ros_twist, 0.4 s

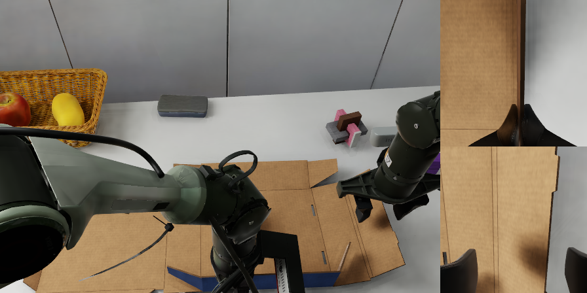R 268 -240 80, 6 -1 -100, 1 -100 1, 59. L 173 8 46, 3 0 -100, -100 2 -3, 2. Camera -85 41 652, 66 -3 -75, -5 -100 0

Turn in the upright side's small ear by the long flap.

right_twist: {linear: {x: 0.028, y: 0.094, z: -0.004}, angular: {x: 0.00, y: 0.00, z: 0.00}}
right_gripper: {position: 0.060}
left_twist: {linear: {x: -0.001, y: 0.001, z: 0.000}, angular: {x: 0.00, y: 0.01, z: 0.00}}
left_gripper: {position: 0.000}
